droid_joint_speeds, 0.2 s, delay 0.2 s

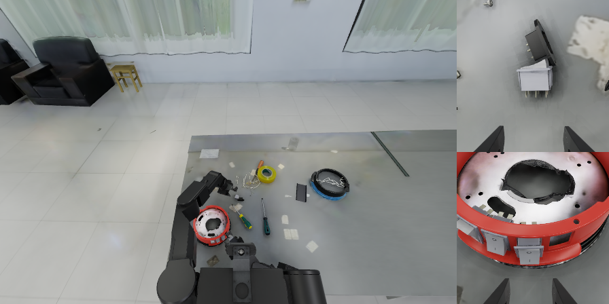R joints -10 17 69 -123 -4 -32 61, 260 56 82, 58 52 -63, 66 -75 -1, 31. L joints 73 -8 -83 34 -7 -65 17, 586 45 58, 4 -45 -89, -89 39 -24, 43. Camera -91 21 1158, 69 3 -72, 2 -100 -2

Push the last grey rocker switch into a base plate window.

[-0.02, -0.06, 0.02, 0.17, -0.02, 0.01, -0.12, 0.96, -0.09, 0.20, 0.07, -0.19, 0.15, -0.04, -0.29, 0.56]
